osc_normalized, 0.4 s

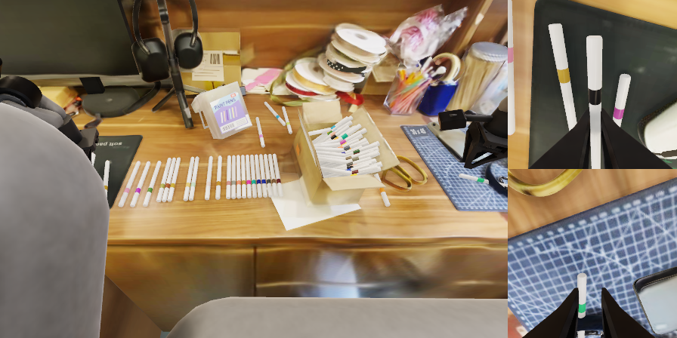R 480 -427 46, 2 4 -100, 95 -33 1, 19. L 447 430 39, -1 0 -100, -29 96 0, 8. Base. Camera 65 59 441, 70 1 -71, 1 -100 0

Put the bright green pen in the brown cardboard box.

[-0.074, -0.081, -0.042, -0.050, 0.024, -0.066, 0.57, 0.000, 0.000, 0.000, 0.000, 0.000, 0.000, 1.00, 0.000, 0.000, 0.000]
